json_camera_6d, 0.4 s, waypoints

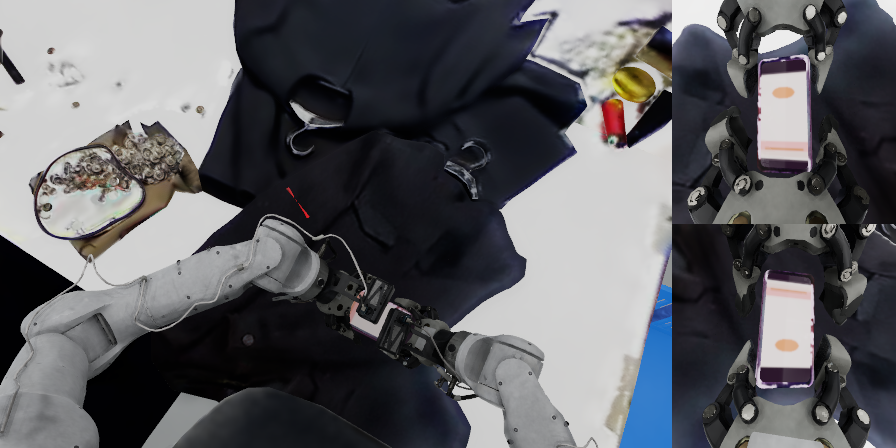R 101 188 922, -66 -15 74, 41 -89 19, 83. L 66 168 924, 70 48 53, -45 87 -19, 97. Camera 1012, 0 -36 -93
{"right": {"position": [0.101, 0.188, 0.922], "rotation": [-0.632, -0.426, -0.648, 0.412, -0.892, 0.186], "gripper": 0.083}, "left": {"position": [0.066, 0.168, 0.924], "rotation": [0.555, 0.108, -0.825, -0.453, 0.871, -0.190], "gripper": 0.097}}

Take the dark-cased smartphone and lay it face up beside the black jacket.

{"right": {"position": [0.122, 0.194, 0.918], "rotation": [-0.624, -0.462, -0.630, 0.469, -0.867, 0.171], "gripper": 0.043}, "left": {"position": [0.014, 0.124, 0.916], "rotation": [0.612, 0.030, -0.790, -0.342, 0.911, -0.230], "gripper": 0.100}}
